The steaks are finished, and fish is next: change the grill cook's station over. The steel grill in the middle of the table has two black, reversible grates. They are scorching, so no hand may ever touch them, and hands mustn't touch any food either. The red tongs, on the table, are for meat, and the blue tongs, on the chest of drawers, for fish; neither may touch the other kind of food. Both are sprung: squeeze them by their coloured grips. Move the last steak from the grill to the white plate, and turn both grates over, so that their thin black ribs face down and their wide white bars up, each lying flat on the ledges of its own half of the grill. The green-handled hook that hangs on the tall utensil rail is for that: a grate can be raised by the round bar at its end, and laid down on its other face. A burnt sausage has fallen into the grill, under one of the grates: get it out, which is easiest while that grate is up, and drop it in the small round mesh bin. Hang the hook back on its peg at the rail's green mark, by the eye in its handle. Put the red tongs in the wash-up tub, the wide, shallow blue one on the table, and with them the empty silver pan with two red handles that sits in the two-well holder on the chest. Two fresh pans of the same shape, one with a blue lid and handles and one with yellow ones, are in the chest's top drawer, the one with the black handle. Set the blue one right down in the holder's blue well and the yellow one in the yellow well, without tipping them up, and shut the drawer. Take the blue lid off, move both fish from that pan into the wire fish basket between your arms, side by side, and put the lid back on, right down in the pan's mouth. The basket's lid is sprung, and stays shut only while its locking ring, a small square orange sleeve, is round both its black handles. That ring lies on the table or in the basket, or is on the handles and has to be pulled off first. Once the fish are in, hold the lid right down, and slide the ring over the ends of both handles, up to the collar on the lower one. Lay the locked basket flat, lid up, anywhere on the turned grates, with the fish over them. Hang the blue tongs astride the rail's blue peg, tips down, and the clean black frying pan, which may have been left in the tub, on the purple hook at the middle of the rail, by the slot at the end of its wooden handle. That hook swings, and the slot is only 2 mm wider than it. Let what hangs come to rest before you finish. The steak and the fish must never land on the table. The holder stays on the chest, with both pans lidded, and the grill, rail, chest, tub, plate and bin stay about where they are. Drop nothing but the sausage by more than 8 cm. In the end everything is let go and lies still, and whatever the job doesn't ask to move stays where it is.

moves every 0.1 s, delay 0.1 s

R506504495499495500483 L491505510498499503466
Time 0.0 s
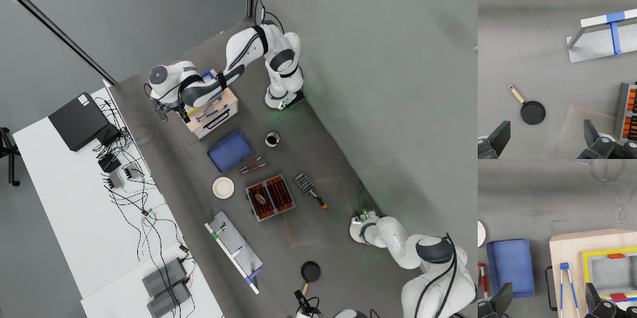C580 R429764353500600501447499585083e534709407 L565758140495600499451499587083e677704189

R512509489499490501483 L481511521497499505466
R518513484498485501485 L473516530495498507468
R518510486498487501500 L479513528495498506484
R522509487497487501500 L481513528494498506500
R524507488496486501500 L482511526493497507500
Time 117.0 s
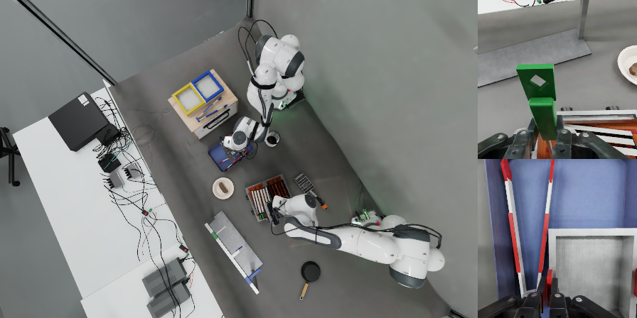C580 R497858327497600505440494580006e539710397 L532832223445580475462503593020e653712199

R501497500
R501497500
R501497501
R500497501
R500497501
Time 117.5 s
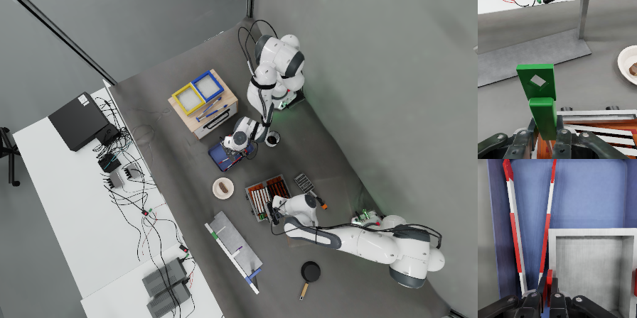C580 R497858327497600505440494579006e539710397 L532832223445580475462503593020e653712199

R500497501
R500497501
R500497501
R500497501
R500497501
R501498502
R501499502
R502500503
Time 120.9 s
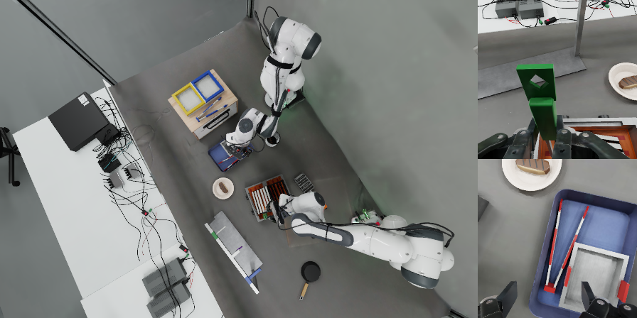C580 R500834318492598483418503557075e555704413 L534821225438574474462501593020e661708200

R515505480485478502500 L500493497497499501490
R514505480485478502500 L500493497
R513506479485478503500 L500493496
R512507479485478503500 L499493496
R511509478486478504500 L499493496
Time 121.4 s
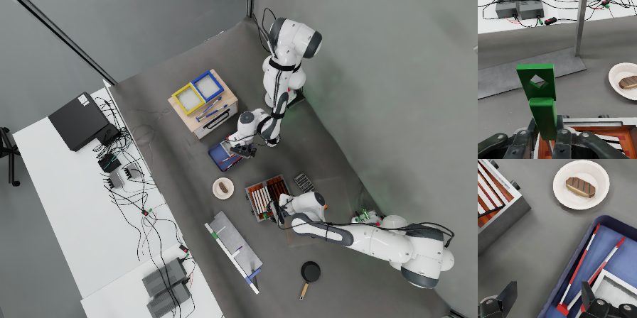C580 R506833311497592462405509529075e555704413 L534821225437573473462501592020e661708200

R509512478486479504500 L499493496
R507513476486479504500 L499493496
R505514472486479504500 L499493496
R505514470486479504500 L500493498
R505514468486479504500 L500495500
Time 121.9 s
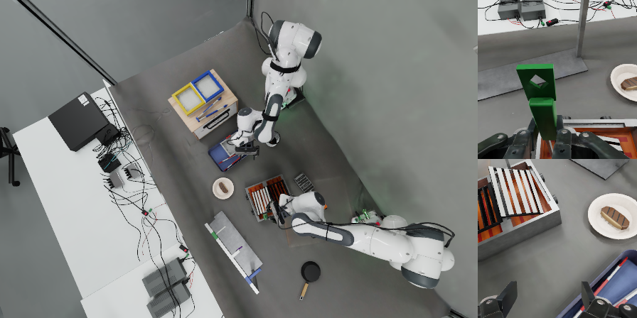C580 R512834305507583445400507499075e554704411 L534820224437573472461502592020e662708200

R502513474491486502500 L500497501
R501513476491487502500
R501512477491488502500
R501512478491488502500
R497512482493492501500
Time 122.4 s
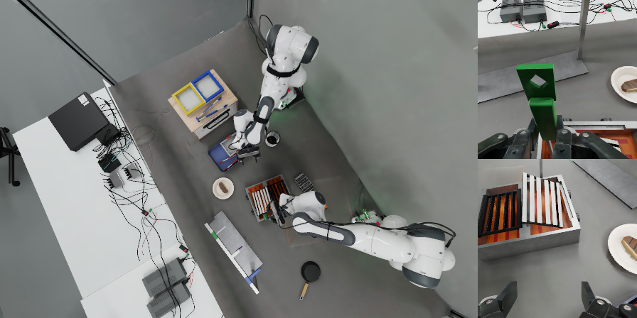C580 R515835299517576438403502477075e552705406 L534820224437572471461503592020e662708200

R496512483494494501500
R496512483494494501500
R497512482493493501500
R496512482492493501500
R495512483493494501500
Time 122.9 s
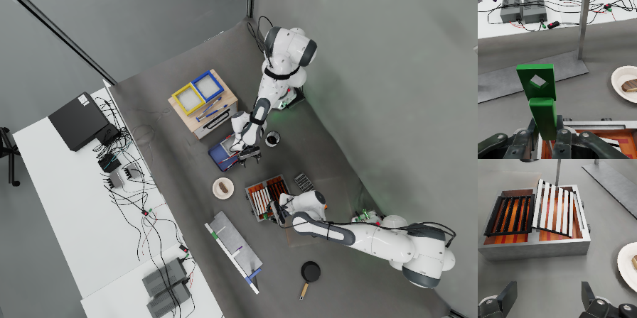C580 R518835296523572435406499466075e550706404 L534820224437572471461503592020e662708200

R493512486495497501500
R492511488497499501500
R492510489
R492510490
R492510490
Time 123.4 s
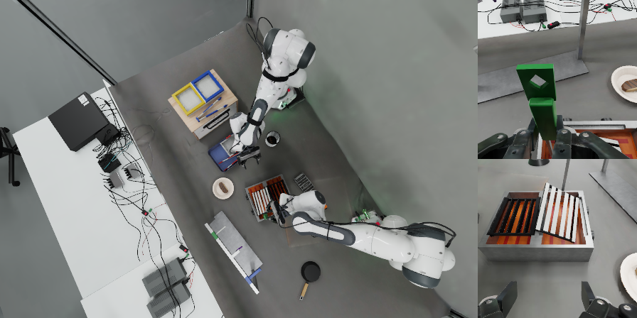C580 R518835295525571434407497462075e549706402 L534820224437572471461503592020e662708200

R492510490
R493511491
R493511491
R493511491
R493511491
R493511491
R493511492
R495509494
R497506496
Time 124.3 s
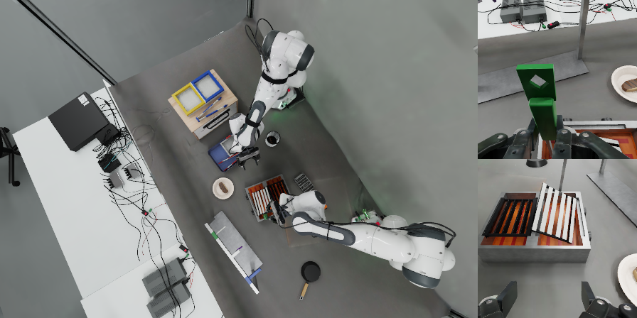C580 R516838293524570433407497463075e548707400 L534820224437572471461503592020e662708200

R500501498
R502498499
R503496500
R503496500
R503496501
R503496501 L498493502
R504496501 L496485503
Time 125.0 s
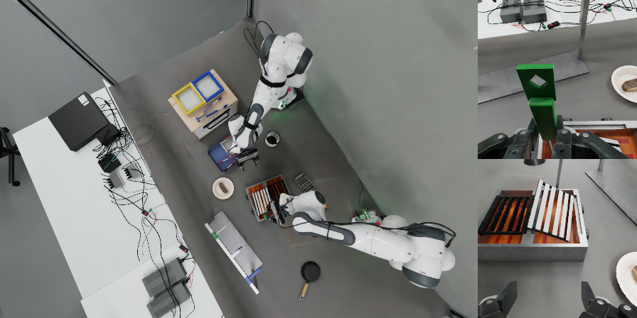C580 R515839293524570433407497463075e547708398 L534820224437572471461503592020e663708200

R504496501 L494478504
R504496501 L492472505
R504496501 L492469505
R504496501 L493469505
R503496501 L493472506
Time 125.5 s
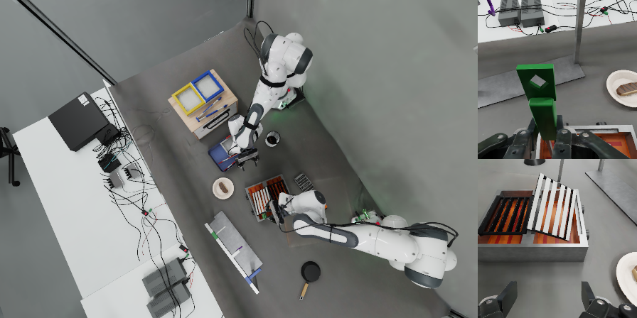C580 R515839292524570433407497463075e547708398 L531812226437573473462502593020e664707200

R502496502 L492474508
R501496502 L491476510
R500496502 L490477511
R500496502 L489478513
R500496502 L489478514
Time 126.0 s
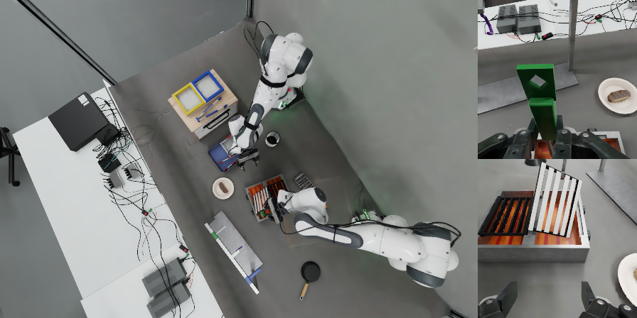C580 R516839292525570433407497463075e547708398 L528804230436572473463502593020e666707201

R500496502 L489480515
R501496502 L490482517
R501496502 L490485519499499500490
R501497502 L490487520
R501498503 L491489521
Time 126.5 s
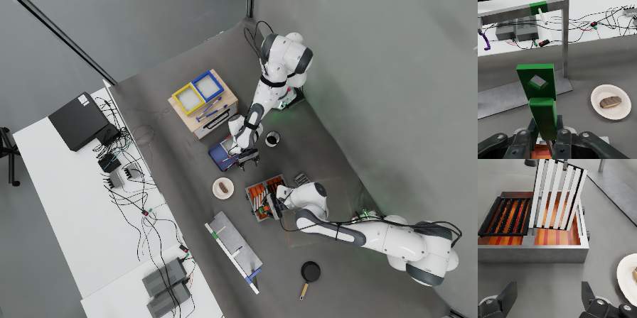C580 R515838292524570432407497463075e547708398 L526796235435571472463502593020e666707202

R501499503 L490490521500498500490
R501499503 L491492521499498501490
R501499503 L491493522
R502499503 L493495522499498502490
R502499503 L493494522500498503490
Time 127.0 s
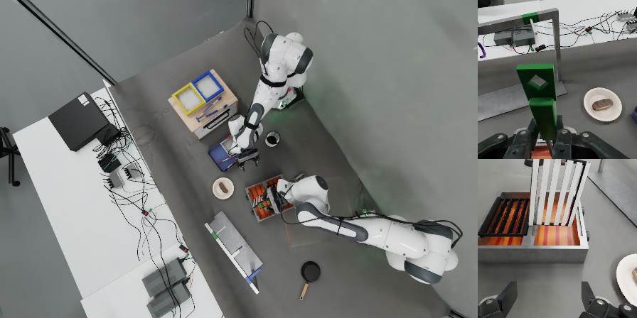C580 R515838292524570432407497463075e547708398 L525791241434570472463503593020e666707203

R502499503 L494494521500498503490
R501499503 L494494520499497504490
R501499503 L495494519499497505490
R501499503 L494494519499497505490
R501499503 L494493519499497506490
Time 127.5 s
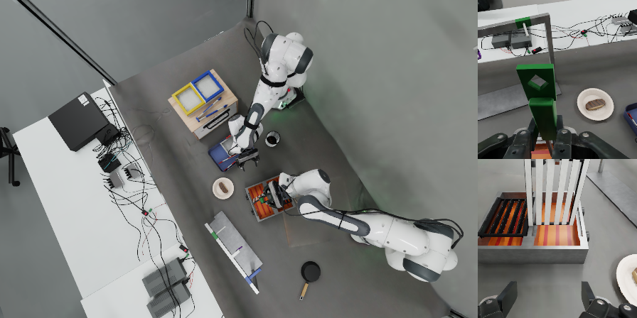C580 R515838292524569432407497463075e547708398 L527789248433568472464503593020e666707205

R501500503 L494493518499497506490
R501500503 L493493518498497506490
R502500504 L492493517498498506490
R502500504 L491494513499498505490
R501500503 L490494512500497504490
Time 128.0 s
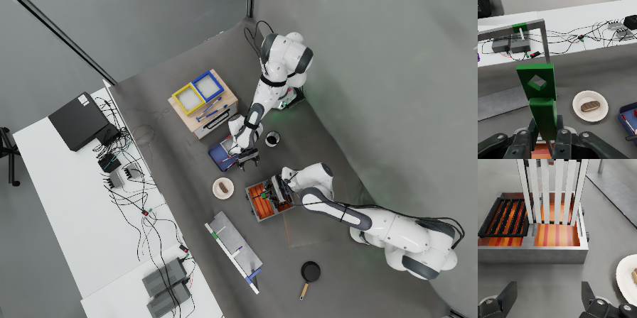C580 R515838292524569432407497463075e547708398 L528787253430565470464504593020e666707206

R501500503 L489494511500497504490
R501500503 L489494511500497504490
R501500503 L489494512500497504490
R501500503 L489494513499497504490
R501500503 L489494512499498505490
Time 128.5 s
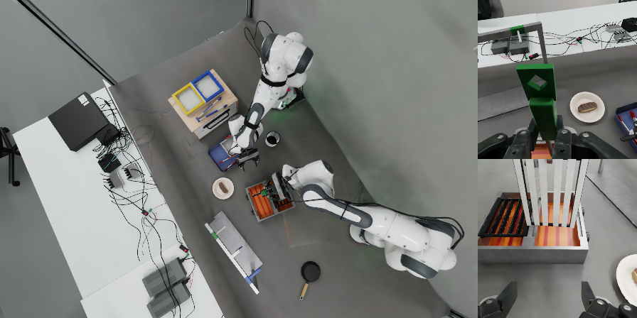C580 R515838292524569432407497463075e547708398 L528785255430565470463503593020e666707207

R501500502 L489495510500498504490
L489497508500498504490
L489497505500497504490
L490498505500497504490
L490498505500497503490
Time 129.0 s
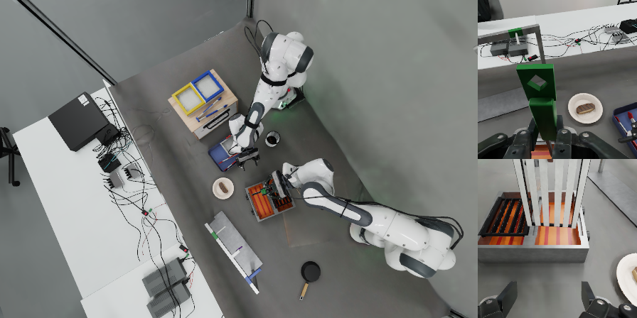C580 R516838293524570432407496463075e547707399 L527785256429564470463503593020e665707207

L490498505500497503490
L490497505500498503490
L491498505500498503490
L491498505500498503490
L491498505500498503490
L491498505500498503490
L491498505500498503490
L491498505500498503490
L492498505500498503490
L494499504
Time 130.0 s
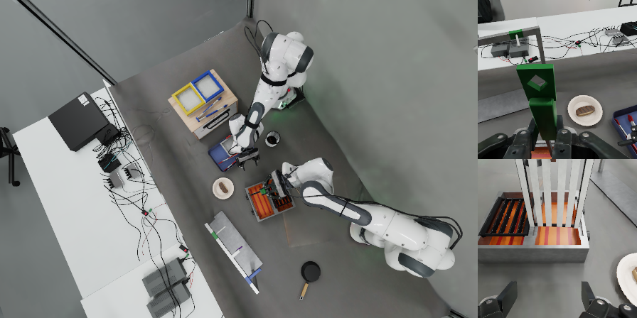C580 R516838293524570432407497463075e547707399 L526784257428563469462503593020e664708207

L496500502
L497500500
L498499498
L499499498
L500499498
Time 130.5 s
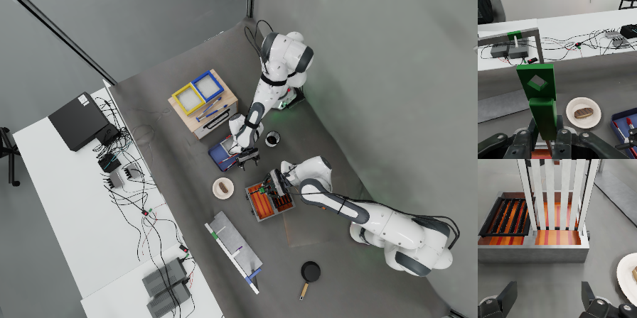C580 R516838293524570432407497463075e547707399 L525784258428562469461502592020e663709208

L500499498
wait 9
L501501502
L500503502
L500505503
L500507503
L500510502
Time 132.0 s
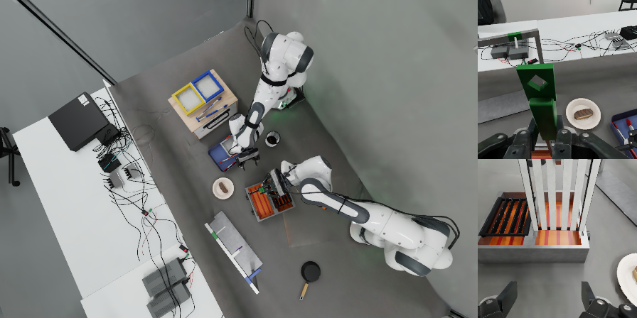C580 R516838293524570432407497463075e547707399 L525784258428561469462502592020e662709208

L500511501
L500512500
L500512500
L500513500
L501513500
